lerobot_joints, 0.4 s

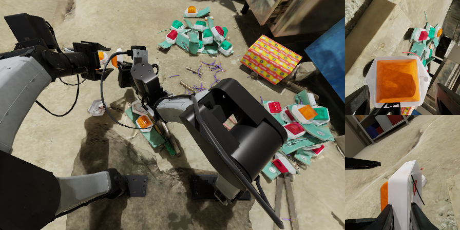R joints 42 112 56 51 0 31, 407 181 180, 74 66 -8, 54 -66 -52, 18. L joints 20 89 67 -28 39 -69, 411 225 197, 70 -41 -59, 62 -6 78, 63. Camera 62 -2 563, 37 0 -93, 1 -100 1
{"right_j1.pos": 42.5, "right_j2.pos": 112.2, "right_j3.pos": 56.2, "right_j4.pos": 51.5, "right_j5.pos": 0.5, "right_j6.pos": 31.2, "right_grip.pos": 19, "left_j1.pos": 20.4, "left_j2.pos": 88.9, "left_j3.pos": 67.5, "left_j4.pos": -27.6, "left_j5.pos": 38.9, "left_j6.pos": -69.5, "left_grip.pos": 64}

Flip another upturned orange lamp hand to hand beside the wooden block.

{"right_j1.pos": 42.5, "right_j2.pos": 112.1, "right_j3.pos": 56.2, "right_j4.pos": 51.4, "right_j5.pos": 0.5, "right_j6.pos": 31.2, "right_grip.pos": 0, "left_j1.pos": 18.9, "left_j2.pos": 91.0, "left_j3.pos": 67.5, "left_j4.pos": -26.3, "left_j5.pos": 38.1, "left_j6.pos": -70.1, "left_grip.pos": 65}
